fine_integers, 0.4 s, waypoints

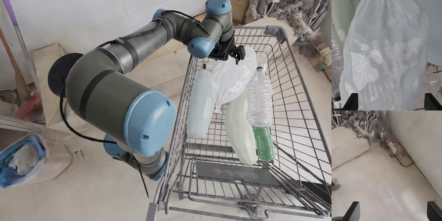R 373 -529 845, 48 0 -88, 3 -100 1, 88. L 454 127 550, -7 -27 -96, 17 95 -27, 88. Camera -16 198 1360, 23 17 -96, 24 -96 -11
37250,-52935,84488,30392,483,7710,8758,45430,12712,54992,-2808,-30568,4243,8760

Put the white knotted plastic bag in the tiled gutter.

37252,-52934,84489,30392,484,7711,8760,45346,12827,53370,-2204,-30811,3730,8757
